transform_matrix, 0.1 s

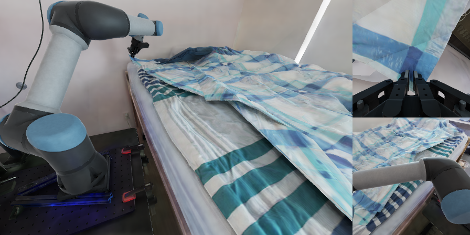R 827 -277 269, 44 35 -83, -62 79 0, 6. Camera -380 -212 466, 77 -29 -57, -34 -94 1
matrix: -0.652 -0.619 0.438 0.827 -0.511 0.786 0.349 -0.277 -0.560 0.004 -0.829 0.269; gripper: 0.006

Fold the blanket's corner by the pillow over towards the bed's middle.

matrix: -0.653 -0.619 0.437 0.826 -0.511 0.786 0.349 -0.278 -0.559 0.004 -0.829 0.267; gripper: 0.000
